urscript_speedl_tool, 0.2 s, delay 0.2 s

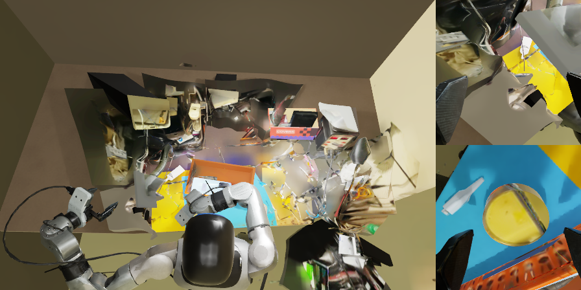R -69 1072 197, 1 100 1, -69 1 73, 79. L -351 852 191, 45 58 68, 85 -5 -53, 82. Camera 1113, 0 92 40, 100 0 0

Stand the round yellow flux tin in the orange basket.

speedl(in_tool([-0.001, 0.001, 0.035, 0.00, 0.00, 0.00]), a=5) # right
rq_move(6) # right
speedl(in_tool([0.000, 0.000, 0.000, 0.00, 0.00, 0.00]), a=5) # left
rq_move(0) # left
